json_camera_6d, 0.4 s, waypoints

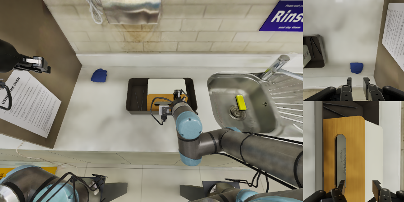R 121 -8 729, 2 -28 96, 0 -96 -28, 54. L -346 -101 452, 3 2 100, -100 -3 3, 24. Camera 932, -1 -48 -88
{"right": {"position": [0.121, -0.008, 0.729], "rotation": [-1.000, -0.003, 0.020, -0.003, -0.959, -0.284], "gripper": 0.054}, "left": {"position": [-0.346, -0.101, 0.452], "rotation": [-0.032, 0.999, -0.016, -0.999, -0.032, 0.032], "gripper": 0.024}}

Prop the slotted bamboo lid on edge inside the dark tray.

{"right": {"position": [0.114, -0.021, 0.631], "rotation": [-1.000, -0.002, 0.019, -0.003, -0.959, -0.282], "gripper": 0.054}, "left": {"position": [-0.346, -0.101, 0.452], "rotation": [-0.032, 0.999, -0.016, -0.999, -0.032, 0.032], "gripper": 0.024}}
